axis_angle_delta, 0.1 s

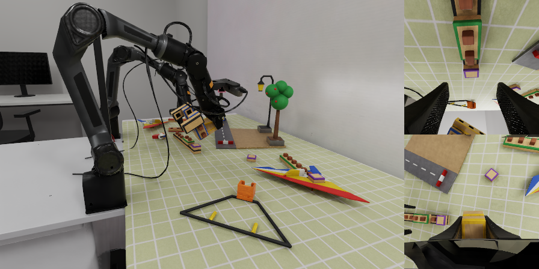R 332 -193 151, 45 29 -84, 14 -96 -25, 31. L 309 5 90, 4 -56 -83, 100 2 3, 60. Camera 32 -842 319, 35 89 -28, 93 -36 1

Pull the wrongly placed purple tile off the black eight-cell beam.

right position: -2.2 -5.8 -1.4; rotation: -0.89 0.07 0.45 9.9; gripper: 0.0
left position: -0.1 0.2 -3.2; rotation: 0.74 0.30 0.60 5.3; gripper: 6.1
